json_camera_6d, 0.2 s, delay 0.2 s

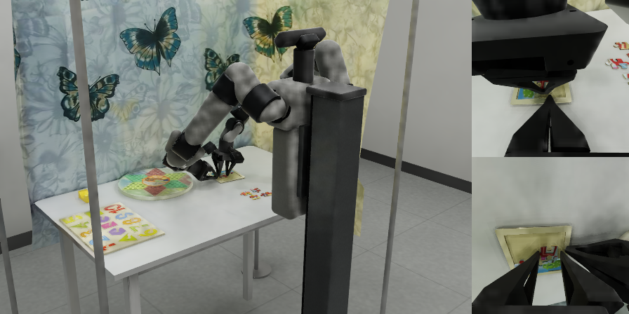R -50 62 2161, -11 95 28, -86 5 -51, 36. L -78 74 2136, 72 38 58, 47 35 -81, 0. Camera 818, 0 -94 -34
{"right": {"position": [-0.050, 0.062, 2.161], "rotation": [0.496, 0.296, -0.816, -0.861, 0.047, -0.507], "gripper": 0.036}, "left": {"position": [-0.078, 0.074, 2.136], "rotation": [0.510, -0.856, -0.082, 0.465, 0.355, -0.811], "gripper": 0.000}}

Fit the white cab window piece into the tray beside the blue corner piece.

{"right": {"position": [-0.049, 0.058, 2.159], "rotation": [0.496, 0.298, -0.816, -0.861, 0.044, -0.507], "gripper": 0.032}, "left": {"position": [-0.077, 0.099, 2.130], "rotation": [0.515, -0.857, -0.036, 0.466, 0.315, -0.827], "gripper": 0.000}}
